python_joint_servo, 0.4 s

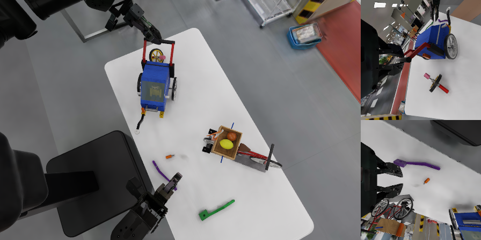R joints -67 -66 114 -127 21 44 14, 417 -211 65, 59 22 -78, 66 41 62, 24. L joints -53 55 -36 -63 -129 -51 52, 586 357 216, 46 -67 -59, 48 74 -47, 16. Camera 449 -166 899, 10 22 -97, 91 -42 0
right.servo_j([-1.167, -1.157, 1.997, -2.221, 0.367, 0.766, 0.237])
right.gripper.move(0.024)
left.servo_j([-0.917, 0.954, -0.633, -1.103, -2.246, -0.886, 0.914])
left.gripper.move(0.016)

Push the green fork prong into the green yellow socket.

right.servo_j([-1.063, -1.260, 1.858, -2.153, 0.046, 0.619, -0.049])
right.gripper.move(0.026)
left.gripper.move(0.000)
